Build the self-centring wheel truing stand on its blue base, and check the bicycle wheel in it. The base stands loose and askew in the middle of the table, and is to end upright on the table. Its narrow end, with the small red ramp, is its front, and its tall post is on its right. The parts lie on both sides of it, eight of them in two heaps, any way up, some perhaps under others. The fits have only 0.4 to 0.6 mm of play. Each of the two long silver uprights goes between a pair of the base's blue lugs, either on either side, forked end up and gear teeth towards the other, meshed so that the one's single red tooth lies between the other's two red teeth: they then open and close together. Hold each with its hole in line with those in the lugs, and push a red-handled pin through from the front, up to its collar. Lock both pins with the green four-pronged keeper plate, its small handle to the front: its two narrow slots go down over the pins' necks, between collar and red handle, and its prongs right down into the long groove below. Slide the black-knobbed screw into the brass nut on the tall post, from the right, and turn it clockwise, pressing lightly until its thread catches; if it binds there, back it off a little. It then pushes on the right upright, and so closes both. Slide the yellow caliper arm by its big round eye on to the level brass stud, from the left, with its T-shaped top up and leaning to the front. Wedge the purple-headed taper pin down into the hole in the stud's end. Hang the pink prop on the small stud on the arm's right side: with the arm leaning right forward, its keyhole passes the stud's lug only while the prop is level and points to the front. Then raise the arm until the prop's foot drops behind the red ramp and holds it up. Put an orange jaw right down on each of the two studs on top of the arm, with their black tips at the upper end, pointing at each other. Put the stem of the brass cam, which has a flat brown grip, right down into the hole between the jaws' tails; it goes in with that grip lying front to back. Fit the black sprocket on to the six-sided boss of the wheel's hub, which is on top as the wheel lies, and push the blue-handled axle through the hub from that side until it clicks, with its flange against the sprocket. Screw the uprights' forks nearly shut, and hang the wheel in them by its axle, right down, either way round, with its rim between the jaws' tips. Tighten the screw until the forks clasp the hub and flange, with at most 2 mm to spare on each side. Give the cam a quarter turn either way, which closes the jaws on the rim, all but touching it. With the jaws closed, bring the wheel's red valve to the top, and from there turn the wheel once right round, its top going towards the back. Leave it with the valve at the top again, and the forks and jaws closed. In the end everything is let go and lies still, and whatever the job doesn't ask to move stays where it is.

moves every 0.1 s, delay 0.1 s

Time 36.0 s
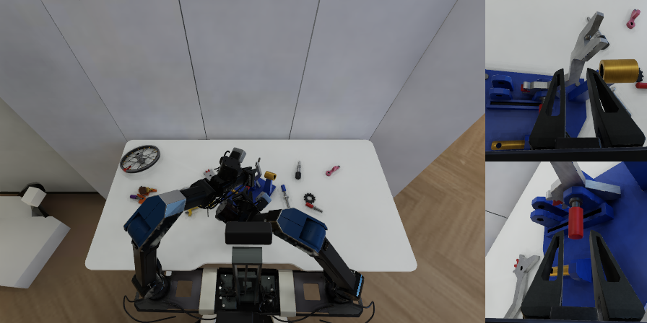C555 R503722369516536592559571462023 L507697378559548565580472448022

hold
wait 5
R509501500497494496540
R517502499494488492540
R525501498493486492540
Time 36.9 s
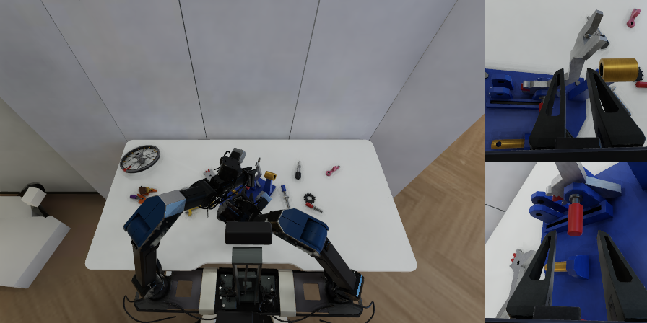C555 R504723368509539592567566465056 L507698377559548565581472448022

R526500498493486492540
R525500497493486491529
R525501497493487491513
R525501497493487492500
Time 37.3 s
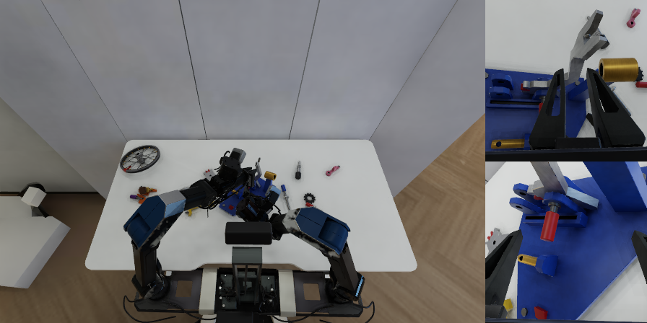C555 R512723367496548588581553475096 L507698377559548565581472448022

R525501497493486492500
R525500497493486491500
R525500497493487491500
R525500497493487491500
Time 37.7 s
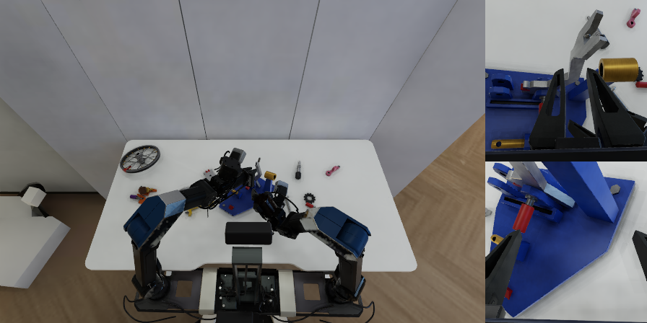C555 R520724365484558580591540489096 L507698377559548565581472448022

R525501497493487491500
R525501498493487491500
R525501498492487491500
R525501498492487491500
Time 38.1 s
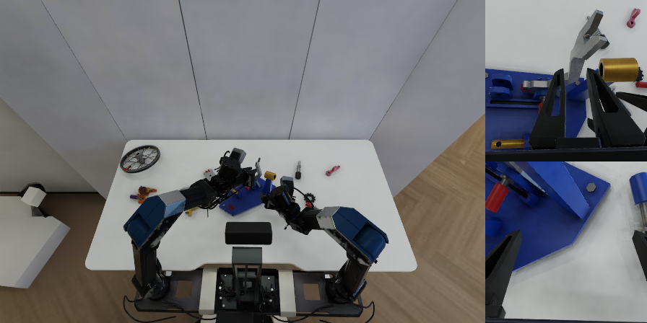C555 R528725363477569569596527505096 L507698377559548565581472448022

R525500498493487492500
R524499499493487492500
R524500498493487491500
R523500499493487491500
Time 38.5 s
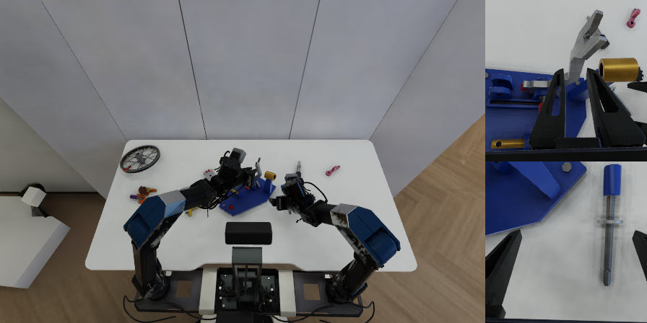C555 R536726361474579556596515524096 L507698377559548565581472448022

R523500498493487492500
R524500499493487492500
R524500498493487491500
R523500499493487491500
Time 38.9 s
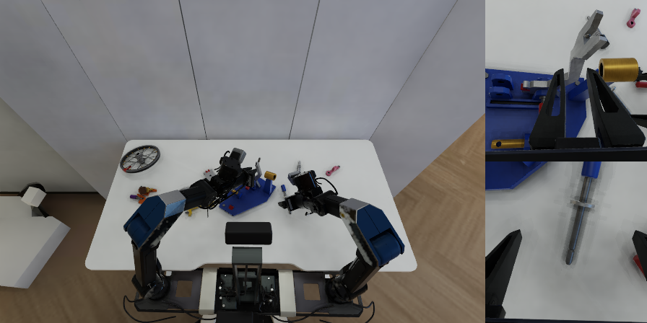C555 R545726359474587542590506542096 L507698377559548565581472448022

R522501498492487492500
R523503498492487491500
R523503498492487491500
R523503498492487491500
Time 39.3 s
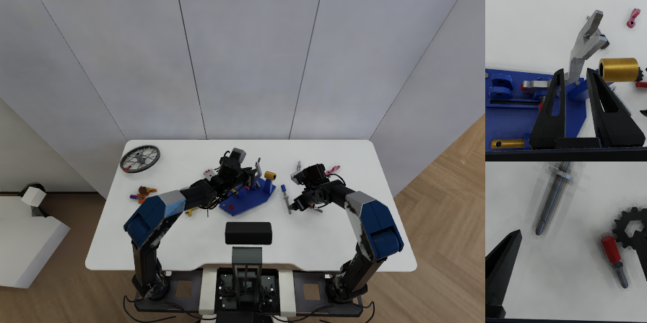C555 R553726358479594528580500560096 L507698377559548565581472448022

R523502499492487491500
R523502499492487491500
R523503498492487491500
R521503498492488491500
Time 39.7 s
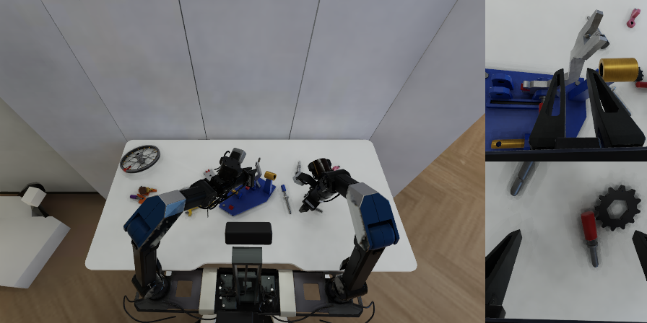C555 R562727356487598515566497575096 L507698377559548565581472448022

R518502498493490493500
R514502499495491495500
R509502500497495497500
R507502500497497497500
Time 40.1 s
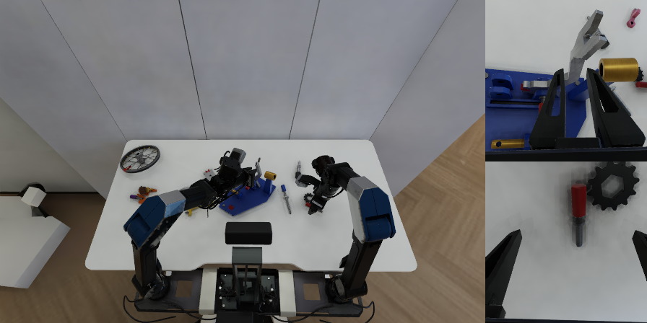C555 R567727355494600507556498583096 L507698377559548565581472448022

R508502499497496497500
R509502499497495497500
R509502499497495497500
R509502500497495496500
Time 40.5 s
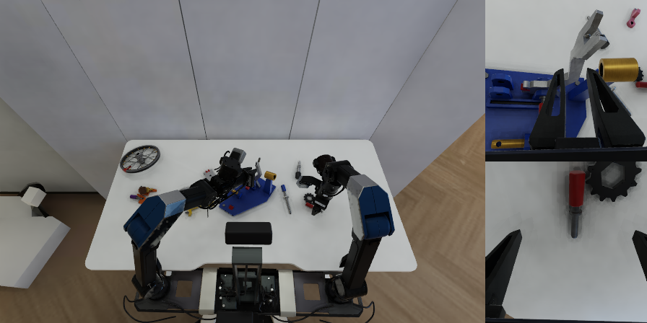C555 R570727355498600503550499587096 L507698377559548565581472448022

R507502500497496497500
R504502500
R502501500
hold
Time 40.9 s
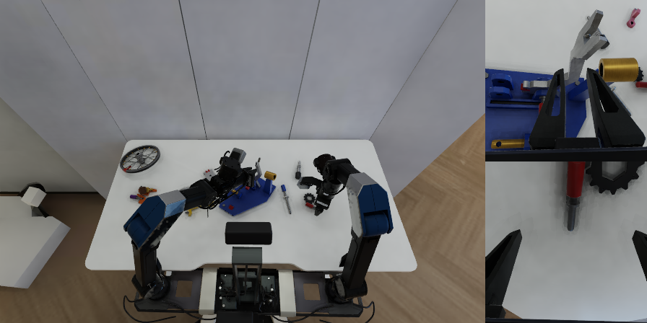C555 R571727354500600501547499588096 L507698377559548565581472448022

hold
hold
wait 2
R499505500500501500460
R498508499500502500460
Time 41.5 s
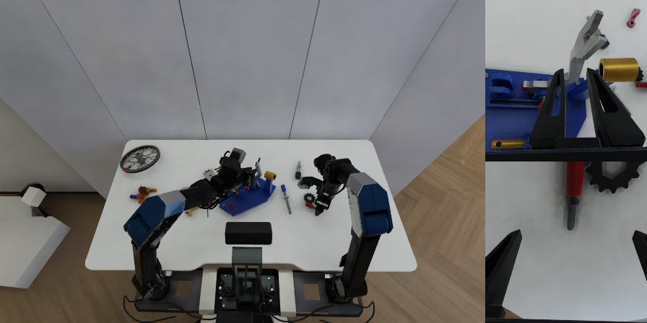C555 R572727355500600501547499588084 L507698377559548565581472448022

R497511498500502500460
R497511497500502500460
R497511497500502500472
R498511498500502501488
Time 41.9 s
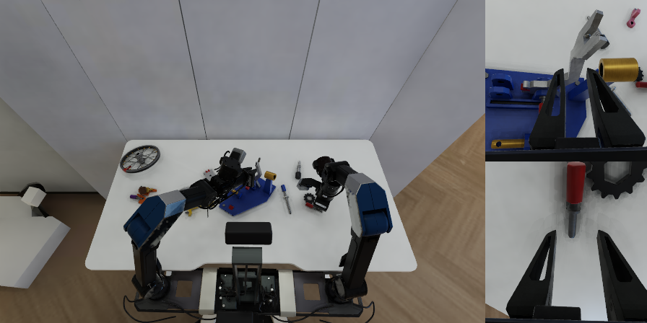C555 R571731354500600501550499587025 L507698377559548565581472448022

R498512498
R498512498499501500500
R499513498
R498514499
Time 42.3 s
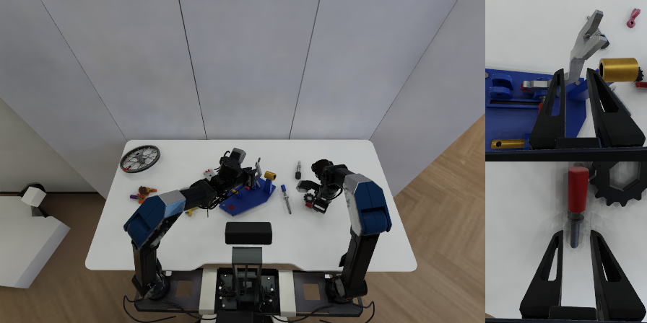C555 R571735354500600501551499586024 L507698377559548565581472448022

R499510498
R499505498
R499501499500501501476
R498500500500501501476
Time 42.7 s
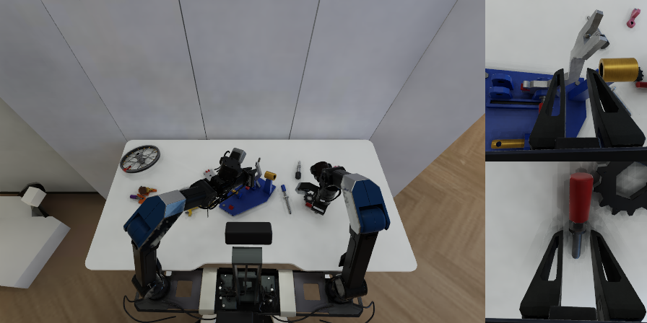C555 R571738354500600500551500586012 L507698377559548565581472448022

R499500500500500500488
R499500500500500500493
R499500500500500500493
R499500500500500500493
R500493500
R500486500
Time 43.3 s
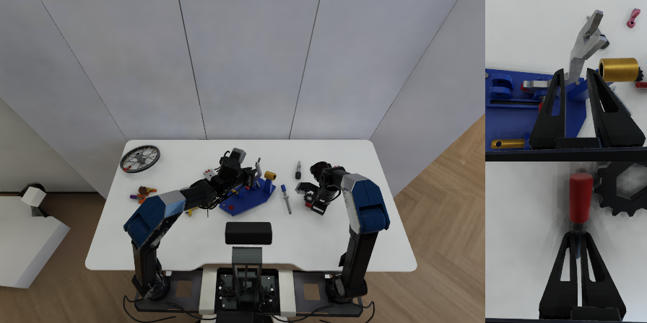C555 R571738353500600500551500586008 L507698377559548565581472448022

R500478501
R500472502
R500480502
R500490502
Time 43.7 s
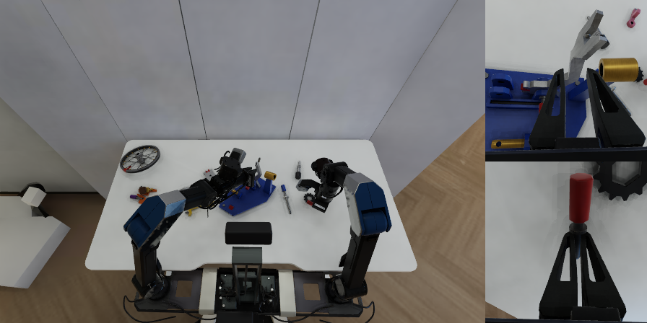C555 R571730354500600500551500586008 L507698377559548565581472448022

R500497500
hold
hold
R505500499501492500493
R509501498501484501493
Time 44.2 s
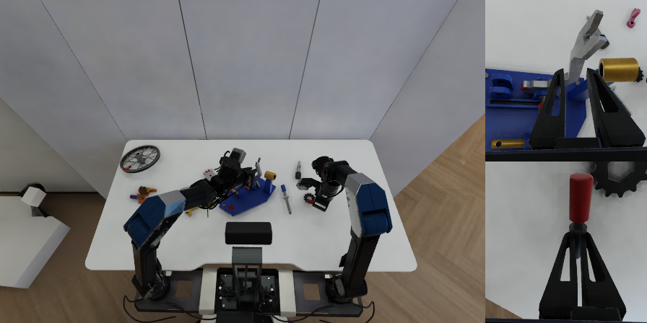C555 R571729353500600500547500588008 L507698377559548565581472448022

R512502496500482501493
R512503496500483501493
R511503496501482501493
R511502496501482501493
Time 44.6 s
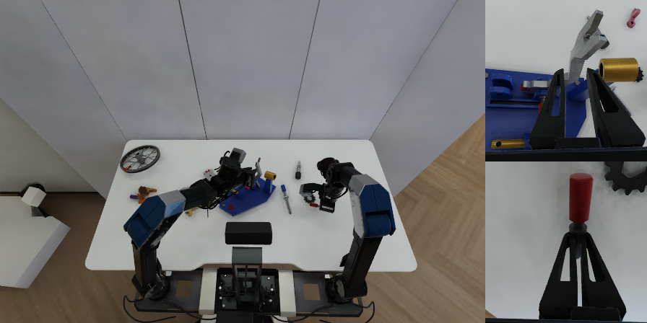C555 R575730352499600500521500598008 L507698377559548565581472448022

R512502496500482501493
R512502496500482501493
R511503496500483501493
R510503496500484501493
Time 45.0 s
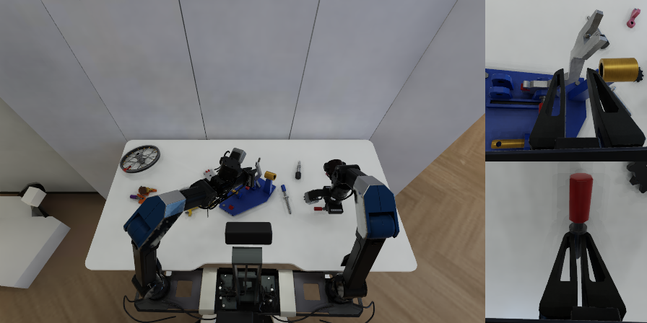C555 R579731350498600500494500600008 L507698377559548565581472448022

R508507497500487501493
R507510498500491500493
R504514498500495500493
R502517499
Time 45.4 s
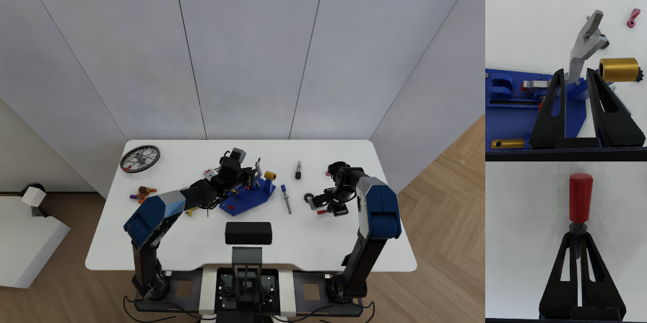C555 R581734350498600500479499598008 L507698377559548565581472448022

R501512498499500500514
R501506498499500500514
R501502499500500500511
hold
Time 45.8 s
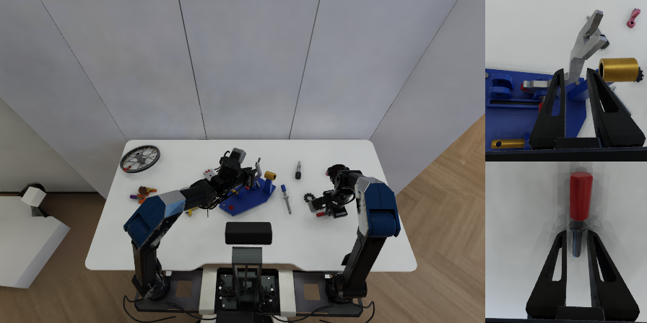C555 R581737350498600500479500598020 L507698377559548565581472448022

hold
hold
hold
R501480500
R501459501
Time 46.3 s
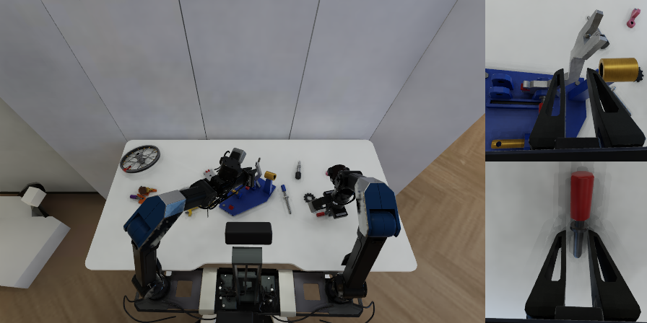C555 R582737349498600499479501598020 L507698377559548565581472448022

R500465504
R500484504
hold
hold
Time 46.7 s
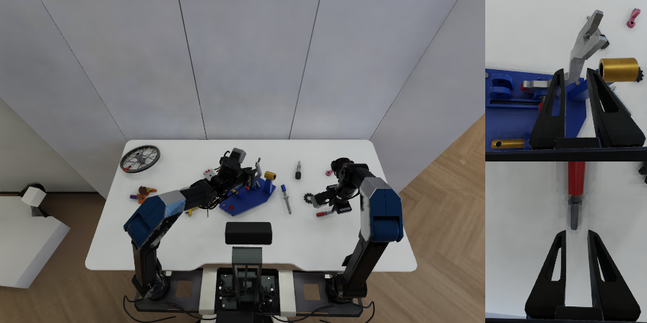C555 R582727350498600501479499598020 L507698377559548565581472448022

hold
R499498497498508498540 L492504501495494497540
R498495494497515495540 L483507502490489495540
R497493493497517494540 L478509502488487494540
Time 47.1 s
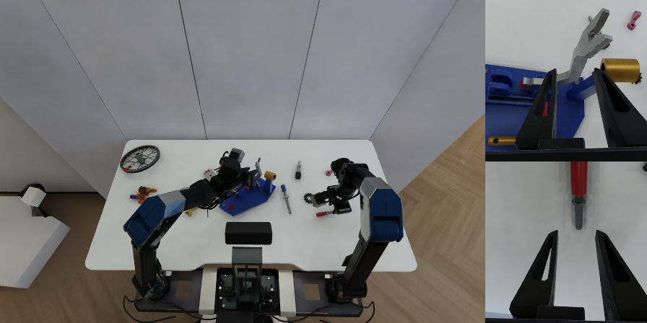C555 R582726348500600498491502600053 L505699377556551565583465456054

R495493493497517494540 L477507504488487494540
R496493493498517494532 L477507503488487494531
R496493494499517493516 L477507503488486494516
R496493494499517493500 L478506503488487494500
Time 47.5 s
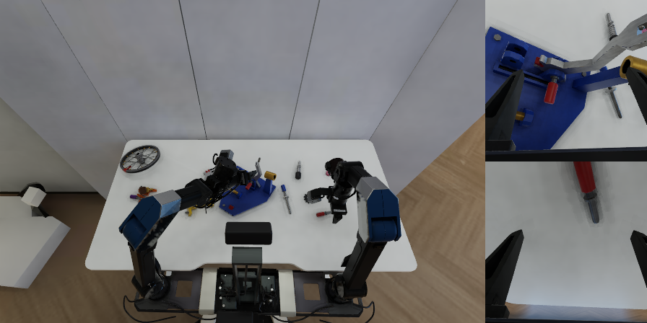C555 R581724345508599493518506598096 L497703377549558565585452479095

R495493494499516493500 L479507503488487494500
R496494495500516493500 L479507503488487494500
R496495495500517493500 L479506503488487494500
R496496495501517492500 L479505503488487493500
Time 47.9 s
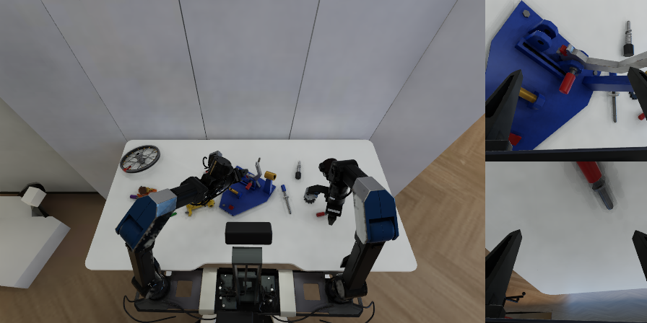C555 R580722343515598489543503590096 L489707377542566562583444504095

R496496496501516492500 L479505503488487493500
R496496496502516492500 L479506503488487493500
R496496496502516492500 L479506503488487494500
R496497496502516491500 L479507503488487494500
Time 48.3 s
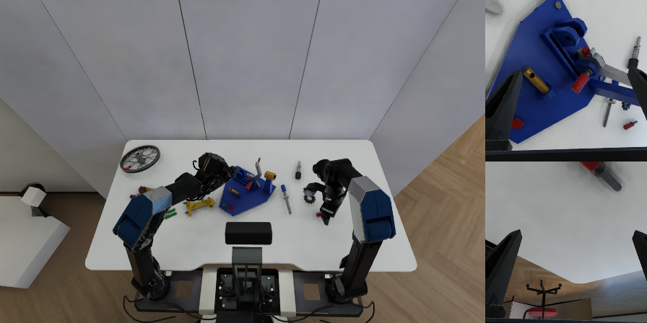C555 R579720341523596487564495577096 L482710377537573557574440529095

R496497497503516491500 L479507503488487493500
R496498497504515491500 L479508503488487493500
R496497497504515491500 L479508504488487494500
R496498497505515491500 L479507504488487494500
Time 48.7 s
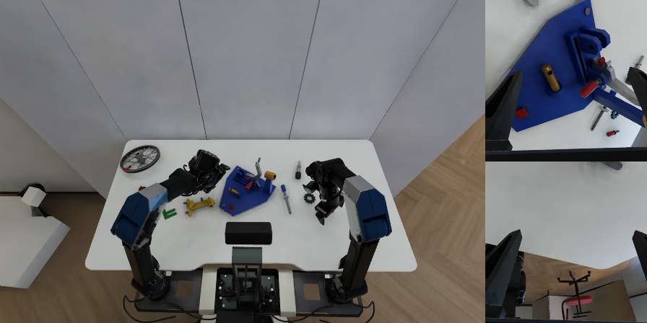C555 R578719339532594485579482558096 L474712377535579551562440551095

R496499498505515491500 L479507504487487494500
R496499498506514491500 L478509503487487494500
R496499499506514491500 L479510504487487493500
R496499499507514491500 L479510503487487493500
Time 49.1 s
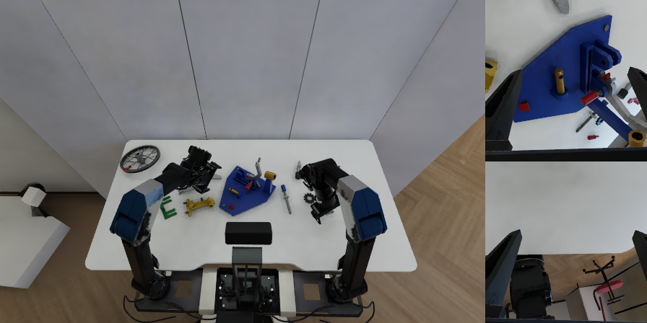C555 R577718339540590485587468537096 L467715378534584542546446571095

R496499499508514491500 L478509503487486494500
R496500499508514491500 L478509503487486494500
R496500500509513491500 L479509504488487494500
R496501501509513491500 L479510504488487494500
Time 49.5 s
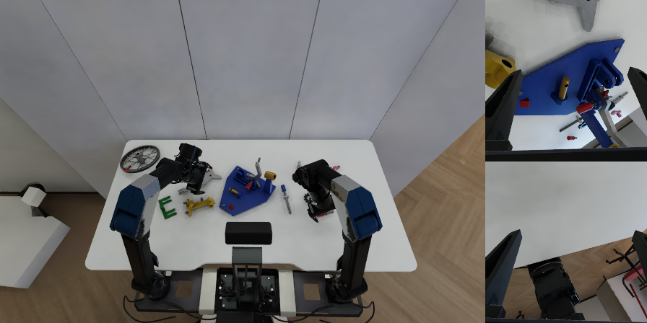C555 R576718338548587486588453512096 L460718378535588533527457586095

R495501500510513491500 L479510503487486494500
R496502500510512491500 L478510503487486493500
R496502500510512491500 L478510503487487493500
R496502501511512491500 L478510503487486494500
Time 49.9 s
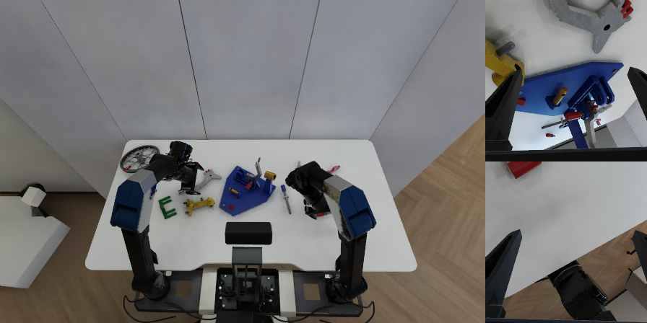C555 R575718339556582488581443487096 L453721378538590524508471596095

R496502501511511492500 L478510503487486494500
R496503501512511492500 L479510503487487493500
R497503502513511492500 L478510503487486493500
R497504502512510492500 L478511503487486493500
